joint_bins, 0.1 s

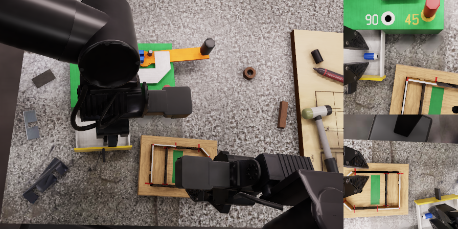R joints -36 -55 70 -139 18 58 69, 257 -105 65, -7 25 -96, 96 27 0, 13. L joints -83 29 -107 -104 107 66 32, 313 86 26, 0 0 -100, -92 -39 0, 22. Camera 142 55 866, 28 -9 -96, 30 -94 18

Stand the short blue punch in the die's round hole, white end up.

128 128 128 128 128 128 128 32 128 128 128 128 128 128 128 0
